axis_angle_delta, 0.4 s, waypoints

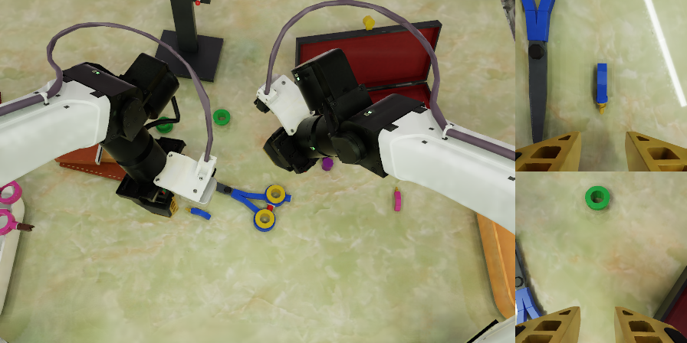R 343 -63 83, 38 39 -84, 72 -69 1, 22. L 265 101 49, -14 -31 -94, -93 37 2, 29. Camera 2 3 707, 42 -4 -91, -2 -100 4

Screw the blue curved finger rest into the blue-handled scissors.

right position: 0.0 0.0 0.0; gripper: 2.3
left position: -0.5 -1.6 -3.1; rotation: -0.09 -0.91 -0.41 0.7; gripper: 2.8
